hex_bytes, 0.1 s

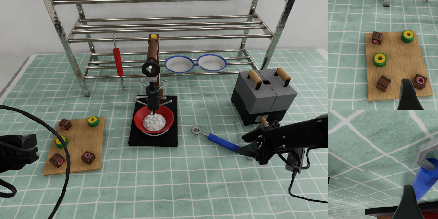R 221 486 325, -55 76 34, -53 -1 -85, 43. L -268 313 220, -1 61 79, 100 0 2, 34. Camera 528, 0 72 69, 100 1 0

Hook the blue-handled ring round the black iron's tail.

80280384E8008008008EF800800800800800800A5B
